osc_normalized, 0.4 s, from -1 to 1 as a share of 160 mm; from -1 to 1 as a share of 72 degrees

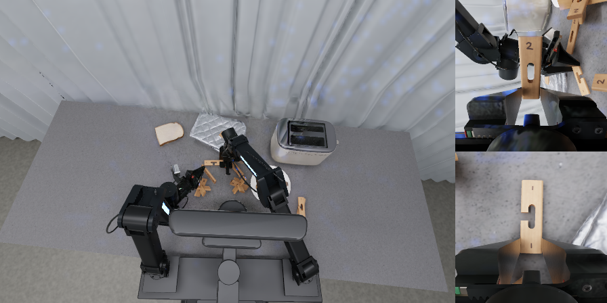R 459 56 14, -2 38 -92, 100 5 0, 27. L 368 125 157, 78 -59 -22, -15 17 -97, 27. Camera 73 25 1054, 39 0 -92, 3 -100 1

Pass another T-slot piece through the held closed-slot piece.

[-0.077, -0.285, 0.249, 0.008, 0.064, -0.015, 0.64, 0.019, -0.220, -0.019, 0.004, -0.004, -0.055, 0.63]
